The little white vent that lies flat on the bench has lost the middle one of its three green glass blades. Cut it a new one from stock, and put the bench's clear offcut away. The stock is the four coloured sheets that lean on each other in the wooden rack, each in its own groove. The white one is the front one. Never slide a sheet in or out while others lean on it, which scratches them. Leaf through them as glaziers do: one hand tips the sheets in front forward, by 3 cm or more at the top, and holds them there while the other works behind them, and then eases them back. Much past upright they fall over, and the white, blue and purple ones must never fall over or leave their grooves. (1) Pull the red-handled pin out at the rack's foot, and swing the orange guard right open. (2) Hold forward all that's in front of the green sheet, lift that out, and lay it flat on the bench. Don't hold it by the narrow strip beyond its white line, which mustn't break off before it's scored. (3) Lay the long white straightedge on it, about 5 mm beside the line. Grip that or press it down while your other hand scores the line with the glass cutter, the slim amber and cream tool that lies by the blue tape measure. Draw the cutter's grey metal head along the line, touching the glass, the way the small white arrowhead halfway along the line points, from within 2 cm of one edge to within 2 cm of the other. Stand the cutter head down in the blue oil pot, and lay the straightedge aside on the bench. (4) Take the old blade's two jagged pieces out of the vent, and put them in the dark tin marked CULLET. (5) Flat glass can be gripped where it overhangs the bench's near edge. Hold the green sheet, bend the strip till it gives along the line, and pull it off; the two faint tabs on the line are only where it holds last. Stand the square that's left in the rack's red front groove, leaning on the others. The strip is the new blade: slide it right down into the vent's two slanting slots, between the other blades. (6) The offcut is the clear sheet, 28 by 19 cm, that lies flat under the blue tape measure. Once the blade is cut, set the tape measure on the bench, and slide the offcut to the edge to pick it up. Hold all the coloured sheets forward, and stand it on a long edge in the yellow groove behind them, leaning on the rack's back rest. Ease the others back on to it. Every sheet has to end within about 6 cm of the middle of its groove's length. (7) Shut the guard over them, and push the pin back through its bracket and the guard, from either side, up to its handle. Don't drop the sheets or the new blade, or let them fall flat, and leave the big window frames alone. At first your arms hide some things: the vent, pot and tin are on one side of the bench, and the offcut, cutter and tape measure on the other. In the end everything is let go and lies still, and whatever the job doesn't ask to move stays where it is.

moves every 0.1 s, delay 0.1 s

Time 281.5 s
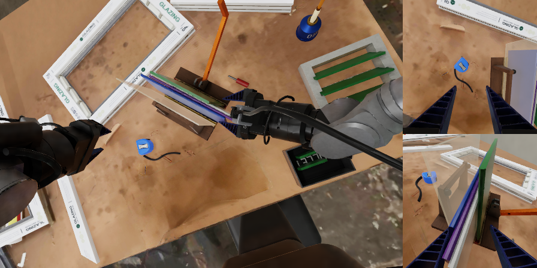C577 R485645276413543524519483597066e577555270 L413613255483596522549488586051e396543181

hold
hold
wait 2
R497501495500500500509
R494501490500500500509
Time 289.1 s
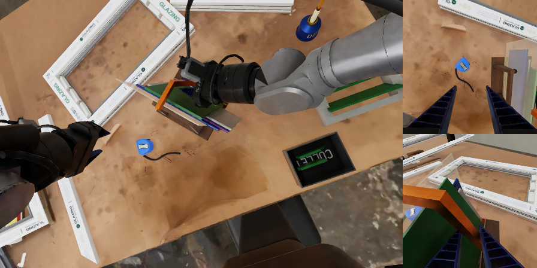C577 R456637296412543522526504597030e560553272 L413612254484596522549488586051e396543180

R498502495
R499501497
R499501498
R499501497
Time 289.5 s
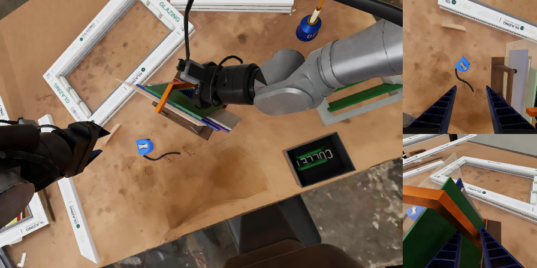C577 R456637295412542520524503597030e561555272 L413612254484596522549488586051e396543180

R499501497
R499501497
R499501497
R499501497
R499501498
R506498498499501500500
R512494499498502500500
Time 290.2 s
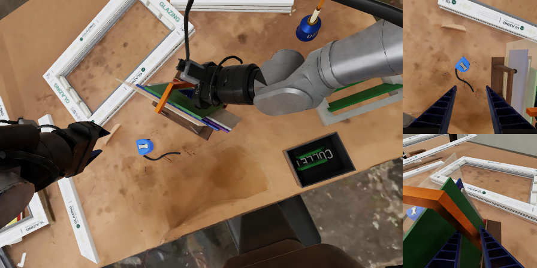C577 R456637295412542521524503597030e562554272 L413612254484596522549488586051e396543180

R524492497
R533492496500501499500
R522496498
R518507503500503498500
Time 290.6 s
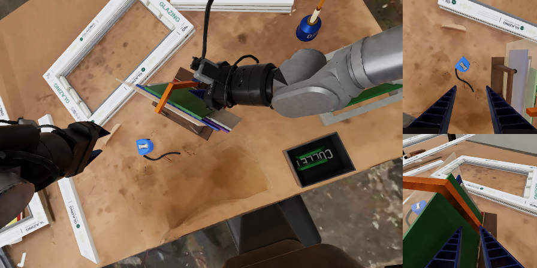C577 R465634293412543521526504597030e569551271 L413612254484596522549488586051e396543180

R524516507500505497500
R531522509499507496500e513506499
R521515506499505498500e510506499
R520515506499504498509
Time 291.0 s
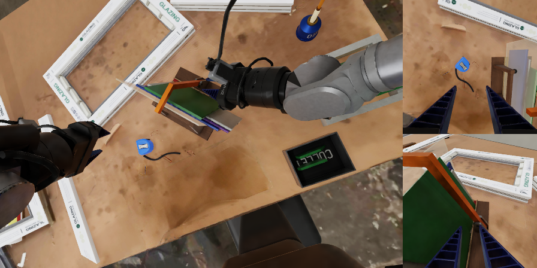C577 R474640295416547526532504595030e572551270 L413612254484596522549488586051e396543180

R525518508500505497509
R532524509500507496506
R521515506499505497500
R521516506499504497500
